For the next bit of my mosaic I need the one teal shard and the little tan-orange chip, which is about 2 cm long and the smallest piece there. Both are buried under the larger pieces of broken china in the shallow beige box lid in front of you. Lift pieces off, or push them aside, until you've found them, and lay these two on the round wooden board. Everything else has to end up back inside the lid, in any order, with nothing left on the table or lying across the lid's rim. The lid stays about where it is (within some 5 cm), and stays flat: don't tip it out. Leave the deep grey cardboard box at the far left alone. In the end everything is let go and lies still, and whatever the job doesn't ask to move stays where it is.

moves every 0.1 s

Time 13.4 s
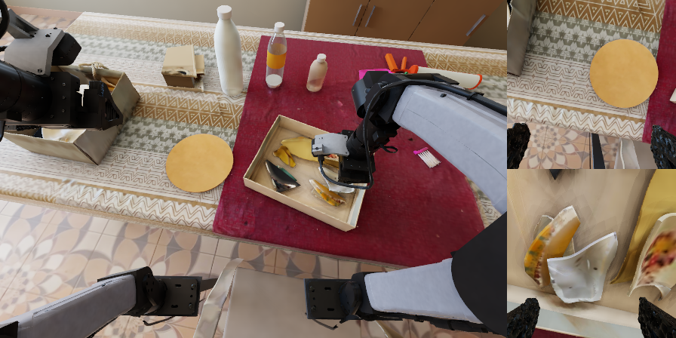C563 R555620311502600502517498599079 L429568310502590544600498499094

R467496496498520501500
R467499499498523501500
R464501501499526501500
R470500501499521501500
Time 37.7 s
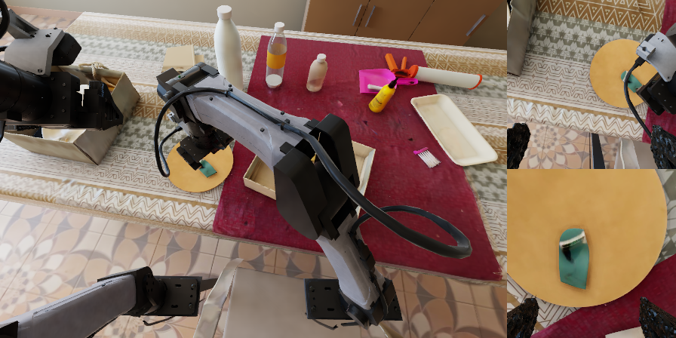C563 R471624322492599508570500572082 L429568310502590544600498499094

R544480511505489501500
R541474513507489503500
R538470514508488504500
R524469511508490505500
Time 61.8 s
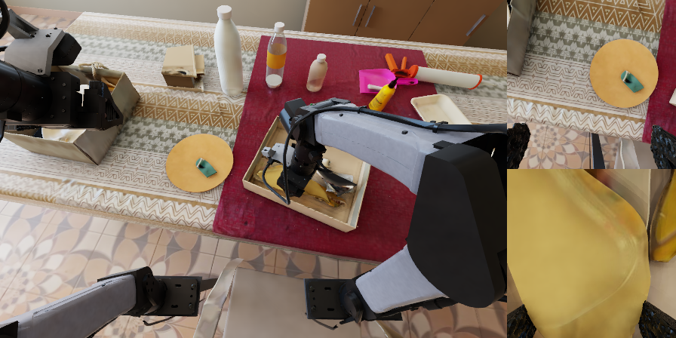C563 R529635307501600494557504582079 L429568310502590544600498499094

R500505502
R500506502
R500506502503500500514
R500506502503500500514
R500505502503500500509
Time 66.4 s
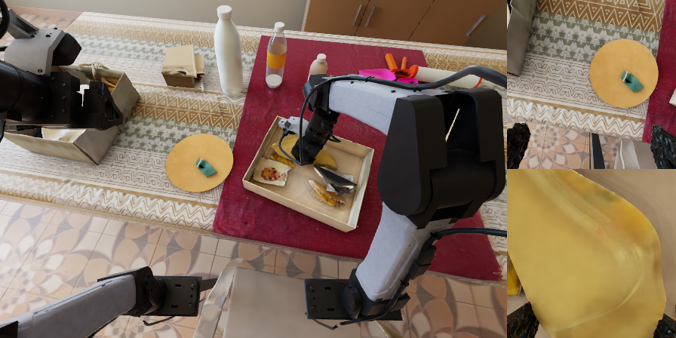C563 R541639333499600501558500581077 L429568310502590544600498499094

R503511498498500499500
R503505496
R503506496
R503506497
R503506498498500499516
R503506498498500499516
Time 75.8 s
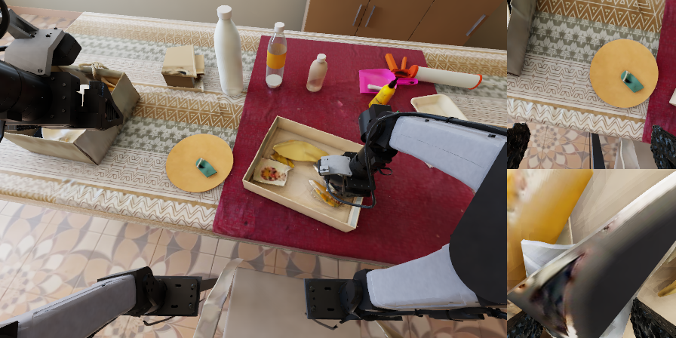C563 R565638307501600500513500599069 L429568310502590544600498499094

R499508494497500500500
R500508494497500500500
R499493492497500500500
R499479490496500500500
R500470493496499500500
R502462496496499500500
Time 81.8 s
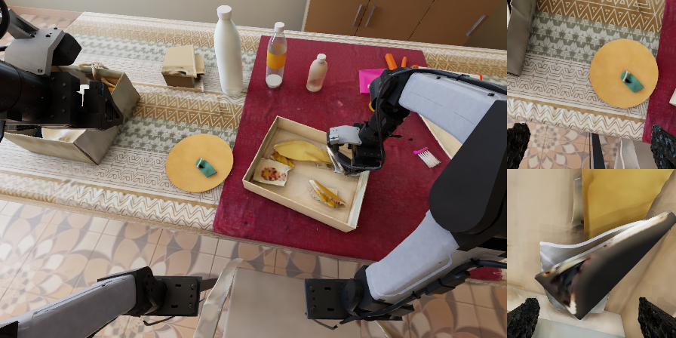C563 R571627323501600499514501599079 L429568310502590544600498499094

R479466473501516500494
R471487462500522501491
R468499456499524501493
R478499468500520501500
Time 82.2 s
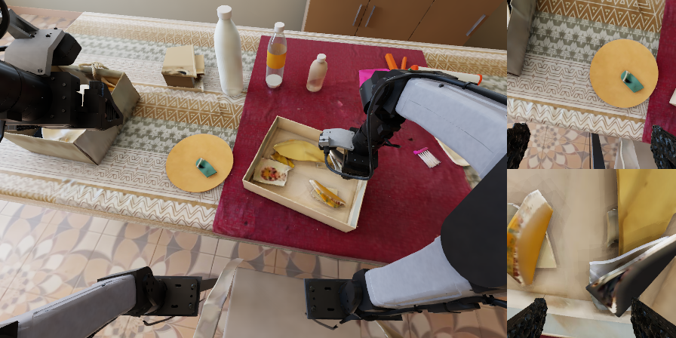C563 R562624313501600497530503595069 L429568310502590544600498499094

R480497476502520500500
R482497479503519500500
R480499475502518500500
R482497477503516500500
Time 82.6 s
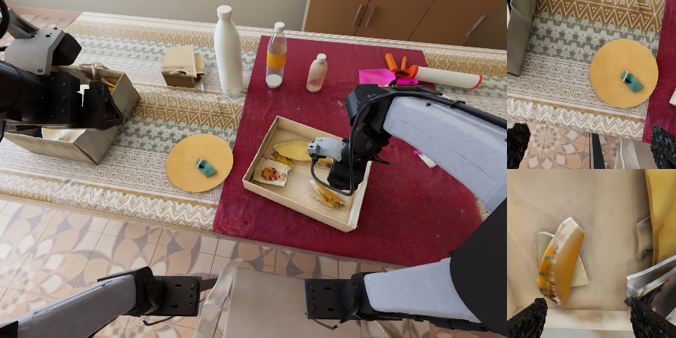C563 R555625306501600497545502589069 L429568310502590544600498499094

R487496483503515500500
R489496486503512501500
R491497488502510501500
R493497489502508501500
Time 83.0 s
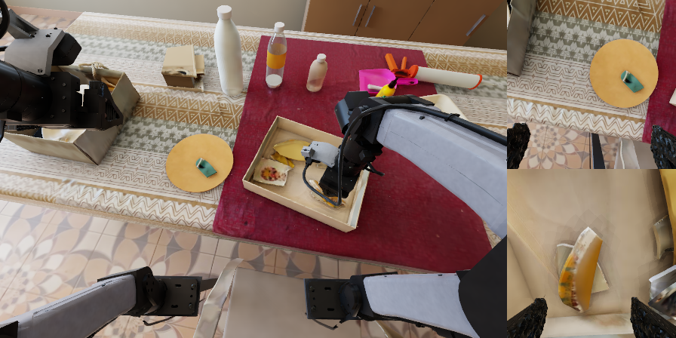C563 R551626302501600497554502584069 L429568310502590544600498499094

R494496489502507501500
R494495490503506501500
R494495490503506501500
R496495491501502501500
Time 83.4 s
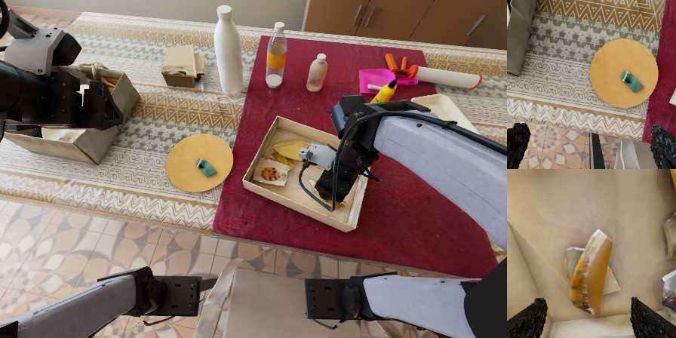C563 R549626300501600498559501581069 L429568310502590544600498499094

R499496491498498500500
R501496493498497500500
R501496493498497501500
R500496493
R500496493
R501496493
R500496493
R500496493
R501496493
R501496493
R500496493
R500496493
R501496493
R501496493
R501511495499491501500
R502525498500484501500
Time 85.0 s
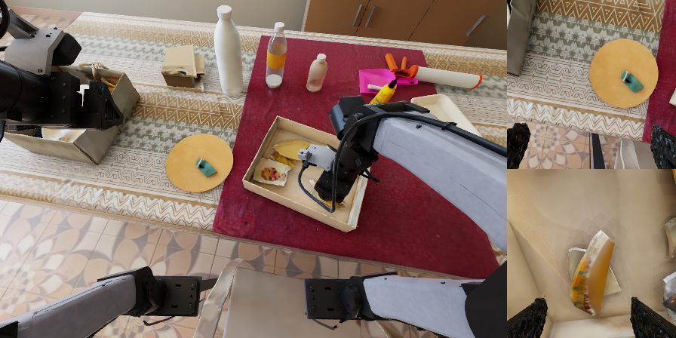C563 R549627300501600498556501583069 L429568310502590544600498499094

R503531499500483501500
R502533499500485501500
R501527501502488501500
R501522501502491501500
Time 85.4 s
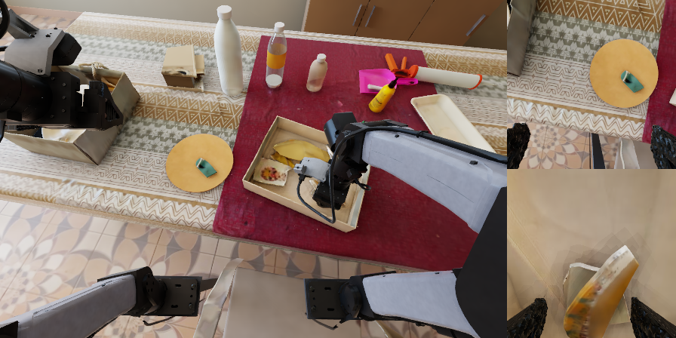C563 R549637299502600497546502589069 L429568310502590544600498499094

R501519500501494501500
R500517500501497501500
R500516498
R500519497
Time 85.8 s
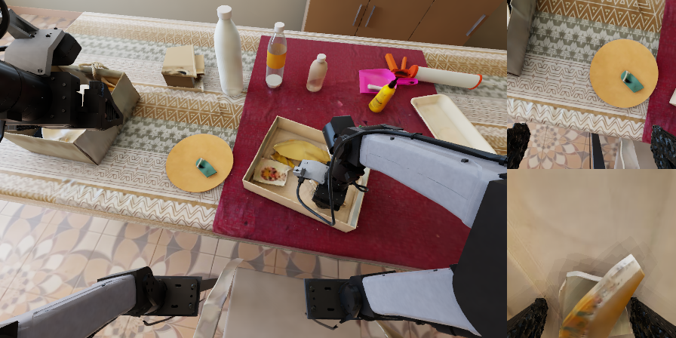C563 R549639299502600497544502590068 L429568310502590544600498499094

R501521496
R501517495499499501500
R501513493
R501513493
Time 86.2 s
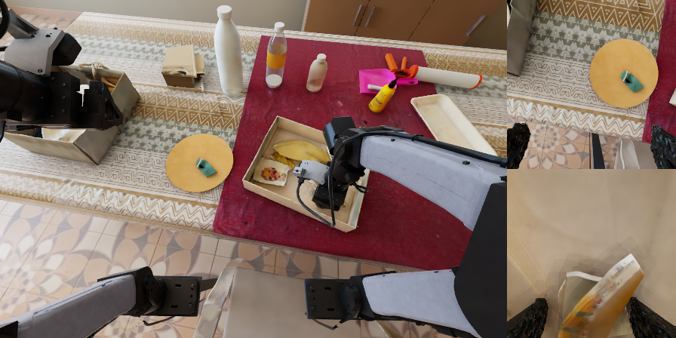C563 R549639299502600498544501590068 L429568310502590544600498499094

R501513493
R501513493
R501513493
R501513493498499501495
R501514493498499501495
R500513493497499501490
R500513492497499501490
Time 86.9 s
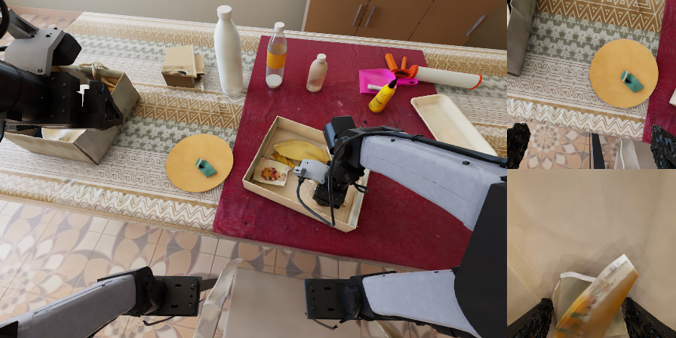C563 R550639300503600500544499590058 L429568310502590544600498499094

R500513490496499502490
R499512490496499502490
R500511490496499502490
R500511489496499502490
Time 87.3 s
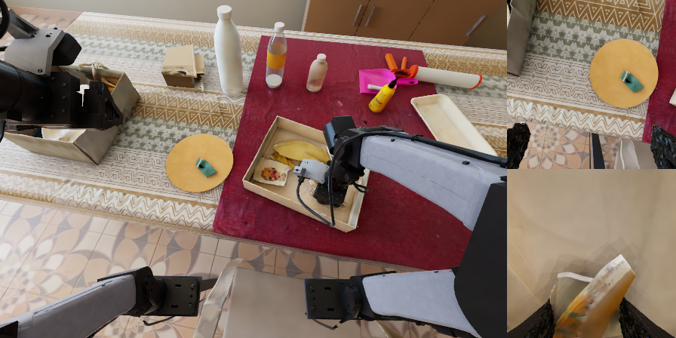C563 R550639300502600500544499590051 L429568310502590544600498499094

R500511489496499502495
R499511489496499502495
R499511489496499502495
R500511489496499502505
R500511489496499502500
R500511489496499502500
R499511489496499502500
R500496487495499502500
R500480486495499501500
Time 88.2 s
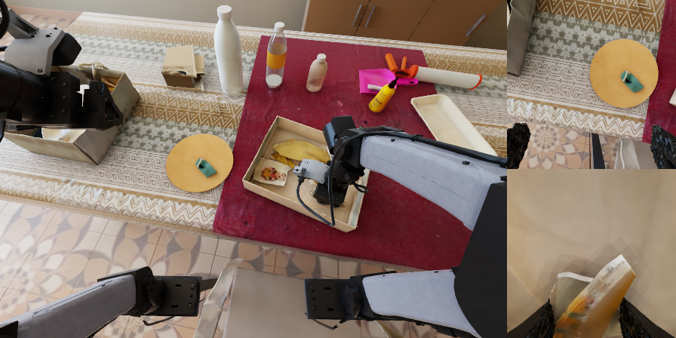C563 R550639300502600499544499590051 L429568310502590544600498499094

R496463488495499501500
R492447489495499501500
R479456500498499502500
R469473503497499502500
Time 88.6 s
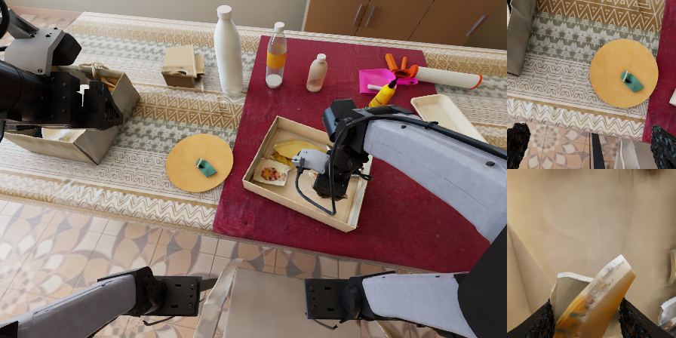C563 R546629302502600499542500591051 L429568310502590544600498499094

R463492503495499501500
R475499499494500501500
R474498502495500501500
R469494505497500501500
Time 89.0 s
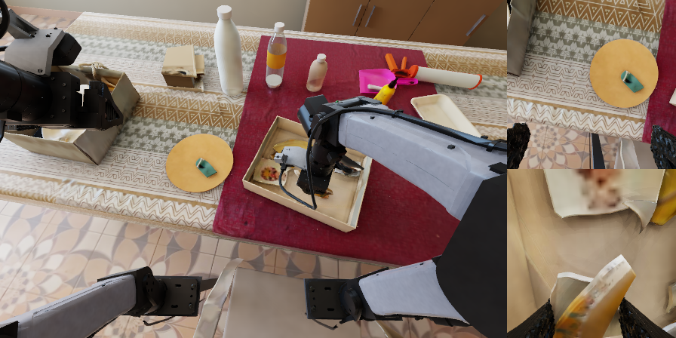C563 R537630305503600496540502592051 L429568310502590544600498499094

R462492510498498502500
R459494509498498501500
R461495508497498501500
R464495507496499501500
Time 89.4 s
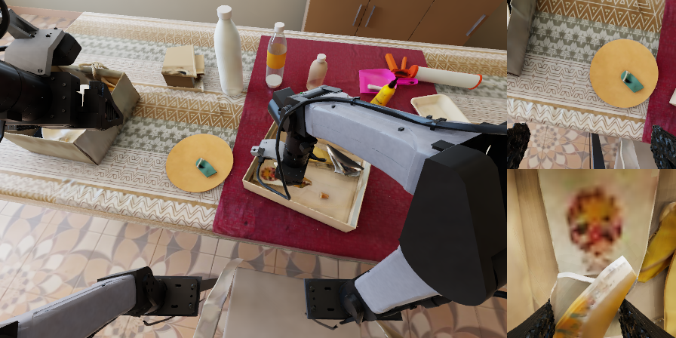C563 R523630311503600498535501594051 L429568310502590544600498499094

R467501509498499502500
R473505508499499503500
R477508508500499503500
R483504508501500504500
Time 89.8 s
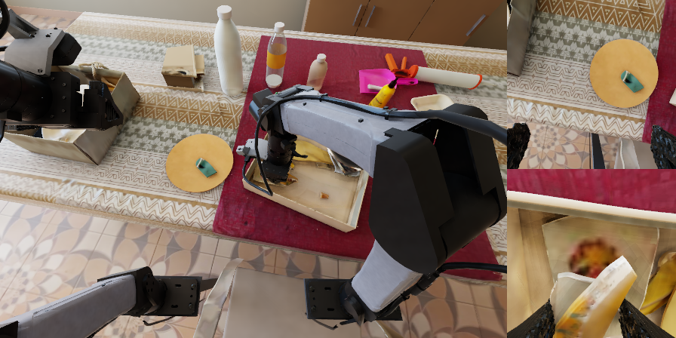C563 R515633314504600497533501594051 L429568310502590544600498499094

R488505506501500504500
R493506503501500504500
R496509500500500503500
R498512497
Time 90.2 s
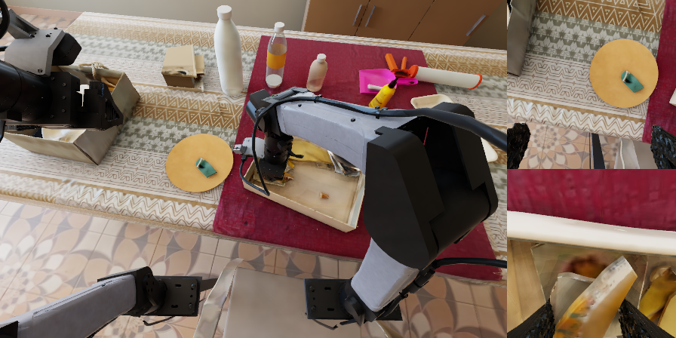C563 R514634316502600500533499594051 L429568310502590544600498499094

R500514493497499502500
R500516492496499501500
R501512491496499501500
R502508489496499501500
R502508490496499501500
R502508490496499501500
R502508490496499501514
R501508491496499501511
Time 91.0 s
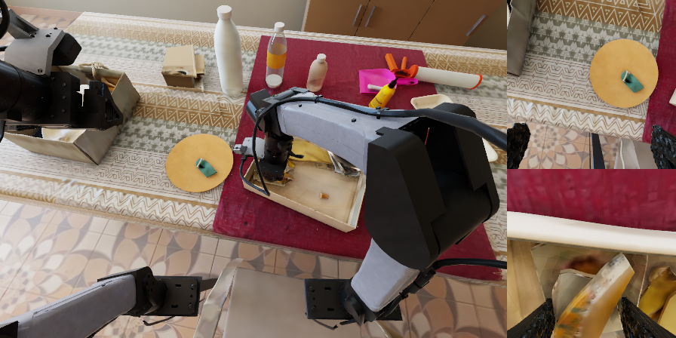C563 R514634316502600501533499594058 L429568310502590544600498499094

R502509490496499501507
R502511490495499500500
R502511490495499500500
R502510490495499500500
R502511490495499500500
R502511490495499500500
R502511490495499500500
R502511490495499500500
R502511490495499500500
R502510490495499500500
R502510490495499500500
R502510490495499500500
R502510490495499500500
R504487488495499500500
R505463487494499500500
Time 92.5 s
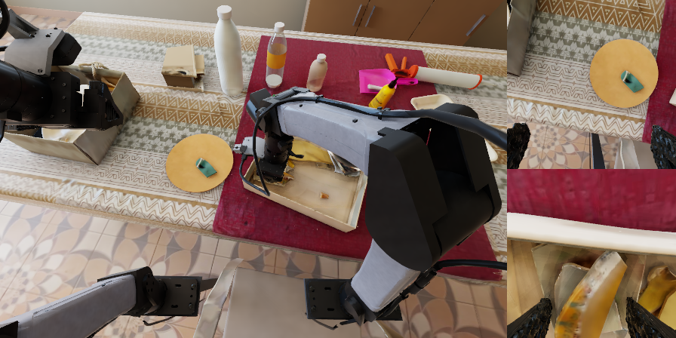C563 R514634316502600500533499594061 L429568310502590544600498499094

R517456482494498500495
R527452481496497501495
R528460479497496501490
R537472480499496502490
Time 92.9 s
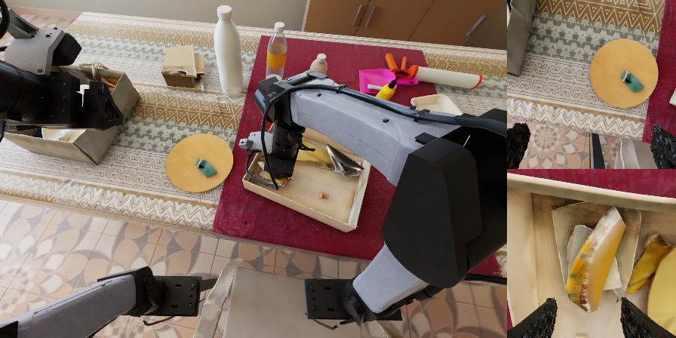C563 R519624313503600498532501595051 L429568310502590544600498499094

R542487478500495502491
R540495479500495502500
R538495484502494503500
R534494489504493504500
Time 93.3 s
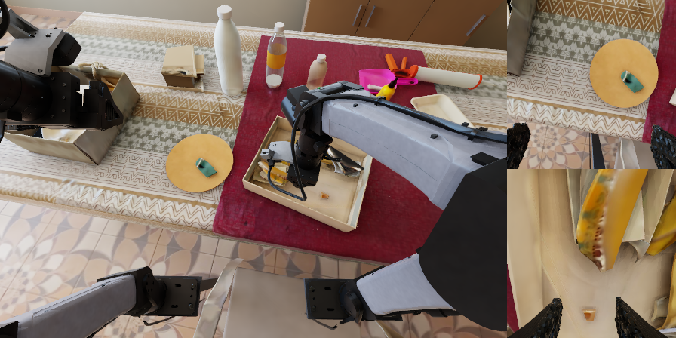C563 R532626306504600495530504595045 L429568310502590544600498499094

R534494488504493504500
R524492492504494503500
R519492493505494503500
R517493494504495503500
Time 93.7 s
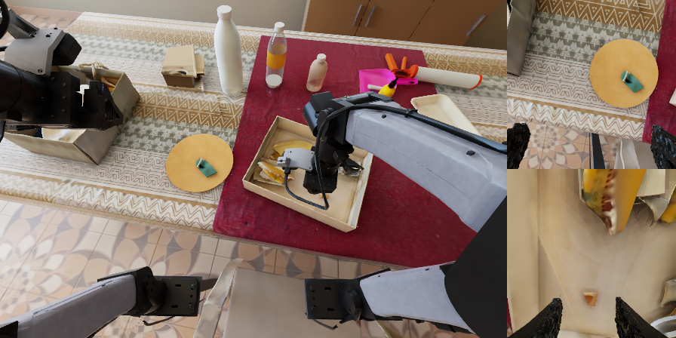C563 R540627302503600495527504596045 L429568310502590544600498499094

R519494493504496503500
R517492494504496503500
R513492495504496502500
R511492496503496502500
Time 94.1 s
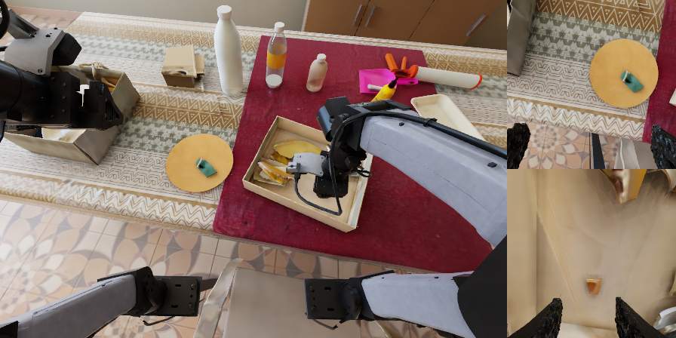C563 R545627300502600496526504597045 L429568310502590544600498499094

R510492496503497502500
R510493496503497502500
R510492495503497502500
R508492497503498502500
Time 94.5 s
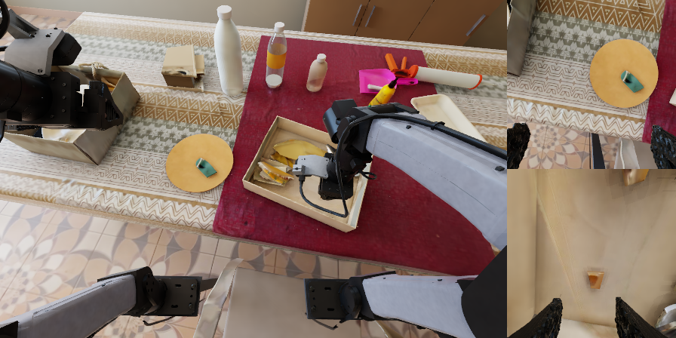C563 R548628299502600495525504597045 L429568310502590544600498499094

R505492497503499502500
R503492497502501502500
R502492496
R501491497
R502491497
R502491497
R502491497
R502491497
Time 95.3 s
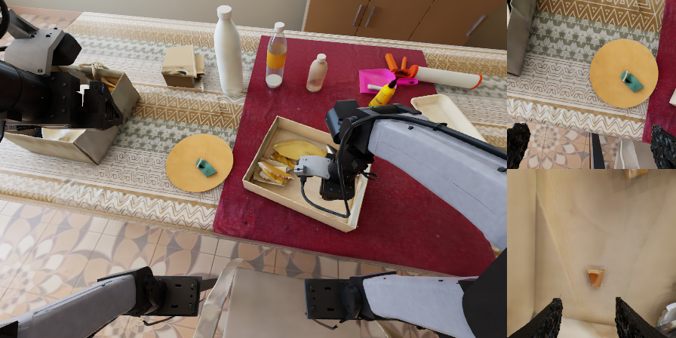C563 R548628299502600495525504597045 L429568310502590544600498499094

R502491497
R501492497
R499496496
R499499495
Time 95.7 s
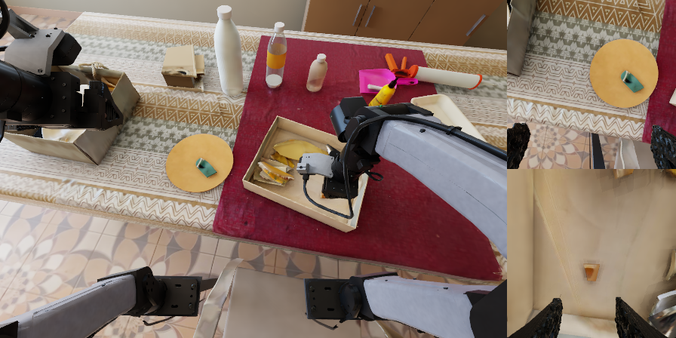C563 R549626299501600499526501597045 L429568310502590544600498499094

R499500495
R499500495
R499500495
R499500495
R499500495
R500500495
R500500496
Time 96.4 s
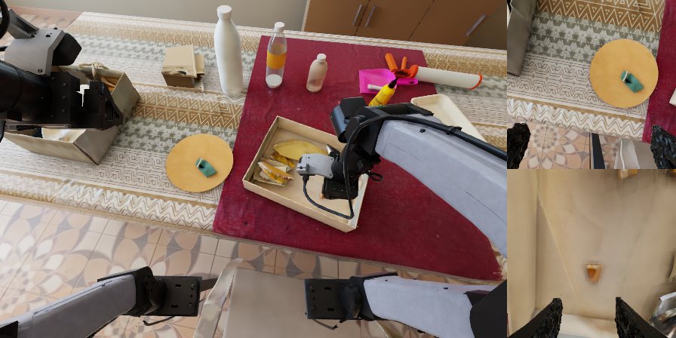C563 R549626299501600498526502597045 L429568310502590544600498499094

R500500497
R500500498
R500500498
hold
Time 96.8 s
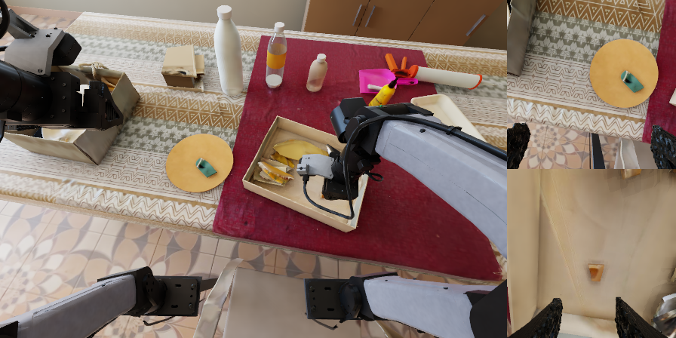C563 R549626298501600497526502597045 L429568310502590544600498499094

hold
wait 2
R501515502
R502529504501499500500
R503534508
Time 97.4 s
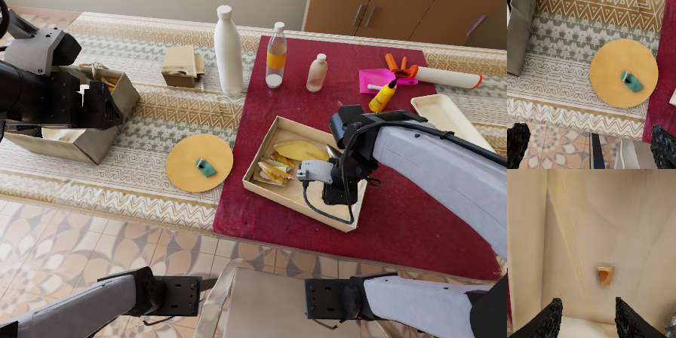C563 R549630295501600494525505597045 L429568310502590544600498499094

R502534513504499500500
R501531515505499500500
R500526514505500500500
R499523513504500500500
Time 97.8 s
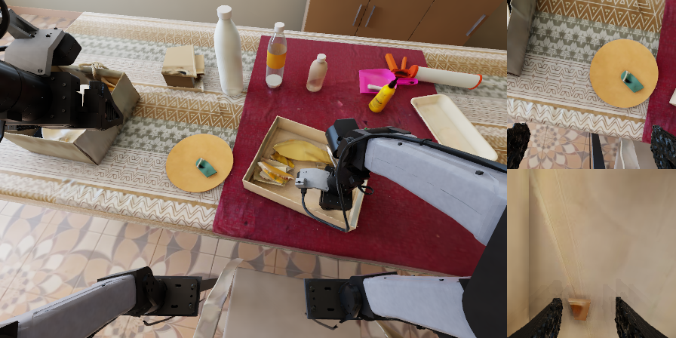C563 R550638295501600495524505597045 L429568310502590544600498499094

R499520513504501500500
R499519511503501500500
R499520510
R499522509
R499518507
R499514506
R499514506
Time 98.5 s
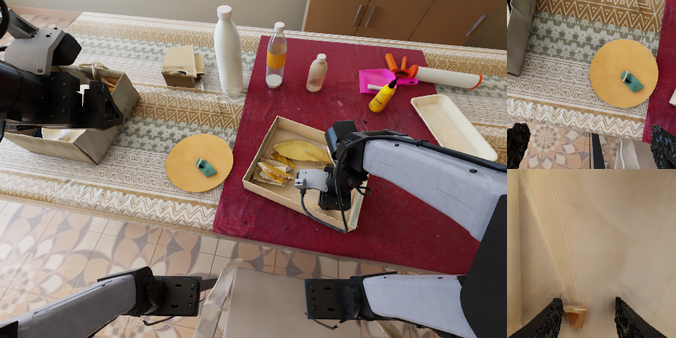C563 R550639295501600496524504597044 L429568310502590544600498499094

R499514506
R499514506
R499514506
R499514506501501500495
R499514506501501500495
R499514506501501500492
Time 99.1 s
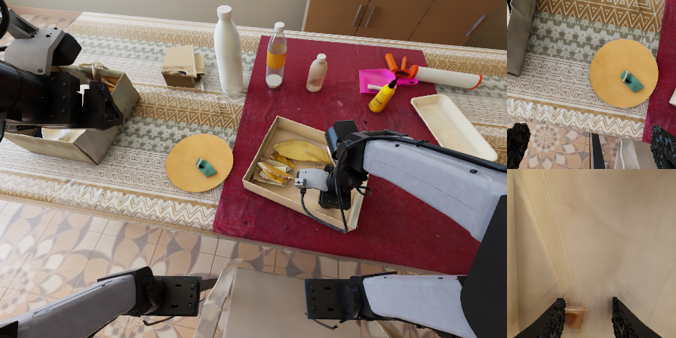C563 R550639296501600497524503597038 L429568310502590544600498499094

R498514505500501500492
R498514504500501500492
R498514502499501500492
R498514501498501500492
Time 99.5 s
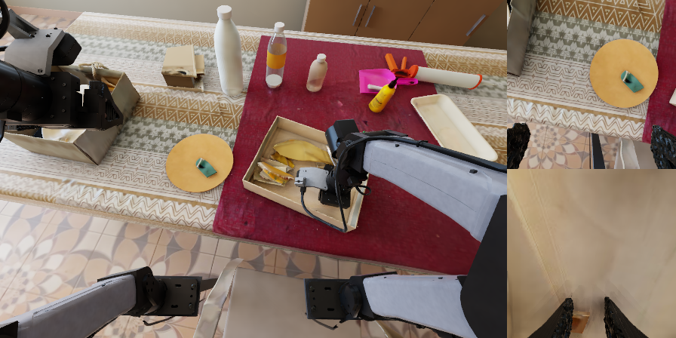C563 R550639298501600499524501597026 L429568310502590544600498499094

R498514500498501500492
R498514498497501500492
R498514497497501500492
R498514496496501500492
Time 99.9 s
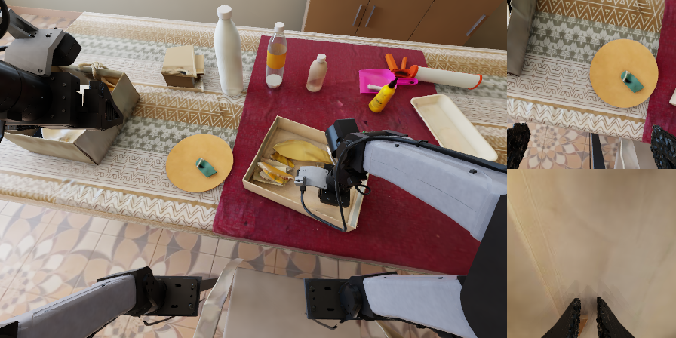C563 R550639299501600500524499597015 L429568310502590544600498499094

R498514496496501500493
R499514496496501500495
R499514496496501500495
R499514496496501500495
